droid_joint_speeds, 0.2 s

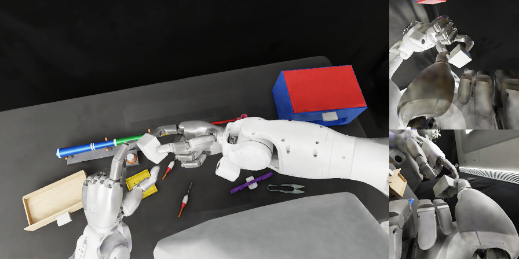R joints 80 -35 -12 88 -3 10 8, 409 92 286, -31 91 28, -56 -41 72, 48, tips -45 -67 201, -44 -125 200, -19 -77 100, 0 -79 94, 19 -84 81. L joints 6 -41 55 104 -124 -59 7, 394 125 286, 69 -72 -9, 54 42 73, 69, tips -53 60 200, -51 140 200, -17 76 101, 2 78 95, 22 81 85. Camera 191 52 875, 38 -8 -92, -20 -98 0

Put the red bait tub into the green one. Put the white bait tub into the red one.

[0.07, -0.08, 0.00, -0.15, -0.01, 0.21, -0.04, 1.00, 0.000, 0.000, 0.000, 0.000, 0.000, 0.000, 0.000, 0.000, 0.000, 0.000, 0.000, 0.000, 0.000, 0.000, 0.000, -0.51, 0.03, 0.51, 0.16, 0.21, 0.11, 0.46, 0.25, 0.000, 0.000, 0.000, 0.000, 0.000, 0.000, 0.000, 0.000, 0.000, 0.000, 0.000, 0.000, 0.000, 0.000, 0.000]
